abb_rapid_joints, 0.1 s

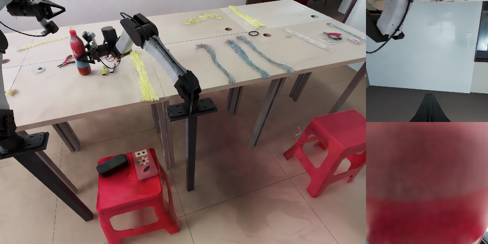R joints 32 149 101 43 -63 -4, 434 104 97, -9 100 -4, 100 9 -1, 59. L joints -10 134 141 -82 85 -105, 428 97 309, -15 -99 -8, 99 -15 -1, 0. Camera -605 -137 597, 66 -18 -73, -28 -96 -2
T_ROB_R: MoveAbsJ [31.8,148.8,100.8,42.7,-63.3,-4.0], vmax, fine, tool0;
T_ROB_R: g_MoveTo 59.4;
T_ROB_L: MoveAbsJ [-9.8,134.3,141.2,-82.2,85.2,-105.0], vmax, fine, tool0;
T_ROB_L: g_MoveTo 0.0;

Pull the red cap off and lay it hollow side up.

T_ROB_R: g_MoveTo 19.6;
T_ROB_L: MoveAbsJ [-9.9,134.4,139.2,-81.1,85.2,-104.0], vmax, fine, tool0;
T_ROB_L: g_MoveTo 15.0;
